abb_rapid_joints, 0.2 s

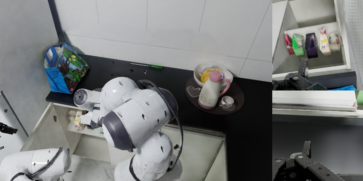R joints 13 -12 23 -152 -53 153 88, 421 29 89, 53 -14 -83, 15 99 -7, 77. L joints 11 -77 57 -163 33 112 47, 206 451 166, 44 -17 -88, 34 94 -1, 88. Camera -384 -193 1058, 70 5 -71, 6 -100 0
T_ROB_R: MoveAbsJ [12.8,-11.9,23.0,-151.7,-53.0,153.1,87.5], vmax, fine, tool0;
T_ROB_R: g_MoveTo 76.5;
T_ROB_L: MoveAbsJ [10.7,-77.3,57.1,-163.3,33.4,112.3,47.4], vmax, fine, tool0;
T_ROB_L: g_MoveTo 87.8;

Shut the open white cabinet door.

T_ROB_R: MoveAbsJ [12.5,-16.2,18.1,-155.8,-50.2,158.1,79.9], vmax, fine, tool0;
